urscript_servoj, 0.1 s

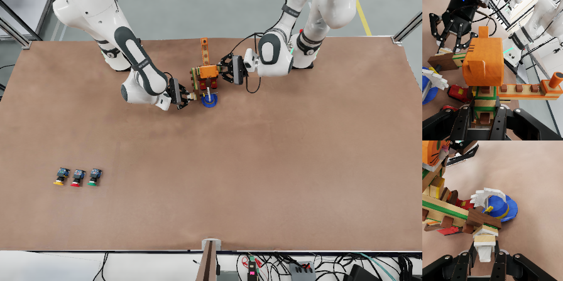R joints 33 23 8 -139 86 135 -129, 260 -107 39, -35 68 -64, 93 15 -34, 31. L joints -83 9 29 -151 -111 122 102, 166 40 145, -32 -85 -42, -66 -11 74, 32. Camera 826 28 928, -33 -2 -94, 0 100 -2
servoj([0.5769, 0.3967, 0.1332, -2.4203, 1.5090, 2.3521, -2.2541]) # right
rq_move(165) # right
servoj([-1.4546, 0.1502, 0.5133, -2.6314, -1.9424, 2.1251, 1.7753]) # left
rq_move(164) # left

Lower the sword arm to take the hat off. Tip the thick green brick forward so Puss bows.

servoj([0.5805, 0.3943, 0.1342, -2.4225, 1.5183, 2.3582, -2.2549]) # right
rq_move(255) # right
servoj([-1.4462, 0.1622, 0.5185, -2.6278, -1.9297, 2.1063, 1.7710]) # left
rq_move(255) # left
